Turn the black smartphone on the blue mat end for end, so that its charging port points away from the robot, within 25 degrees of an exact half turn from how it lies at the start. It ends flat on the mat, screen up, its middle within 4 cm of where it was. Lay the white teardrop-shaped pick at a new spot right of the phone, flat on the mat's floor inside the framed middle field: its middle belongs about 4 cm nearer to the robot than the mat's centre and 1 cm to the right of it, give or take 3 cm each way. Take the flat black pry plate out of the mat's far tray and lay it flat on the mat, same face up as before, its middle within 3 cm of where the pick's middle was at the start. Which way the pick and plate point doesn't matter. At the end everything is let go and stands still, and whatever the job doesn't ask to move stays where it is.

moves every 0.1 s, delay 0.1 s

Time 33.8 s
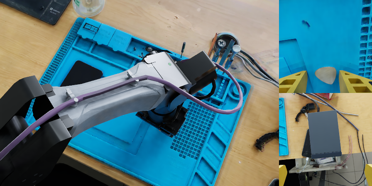C569 R577620242522588542587502451093 L509695307499600500585500447034

L499505498499500500494
L499505498499500500494
L499504498499500500494
L499505497499500501494
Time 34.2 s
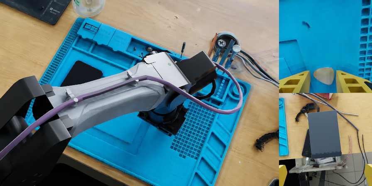C569 R577620242522588542587502451093 L509695307500600500585500447027

L499505497498500501494
L499504497498500500495
L499504497498500500495
L499498497498500501507
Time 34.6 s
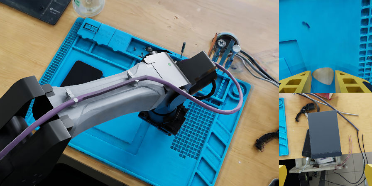C569 R577620242522588542587502451093 L509695307500600500585500447025

L499492497
L499479497
L499467498
L492465500
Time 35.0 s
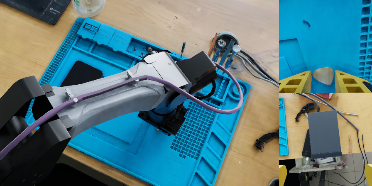C569 R577620242522588542587502451093 L509694307499600500585501447025

L485467502
L468474504
L457474508
L454478510
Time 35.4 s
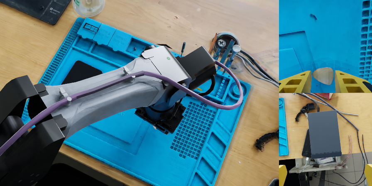C569 R577620242522588542587502451093 L505691307496600498584502445025

L462482512502499496500
L480492508502501495500
L493500506503501495500
L502505506504501494500
